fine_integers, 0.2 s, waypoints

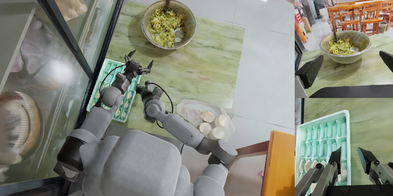R 424 186 67, 44 45 -78, 10 -89 -45, 34. L 539 208 238, 95 -14 -28, -15 -99 -1, 100. Camera 45 3 1438, 24 8 -97, 39 -92 2
42413,18620,6706,-25811,128,-6337,3424,53895,20817,23782,24416,-1896,18289,10040

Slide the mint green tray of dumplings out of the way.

42886,19747,4803,-25823,108,-6333,3328,53895,20817,23782,24416,-1896,18289,10040
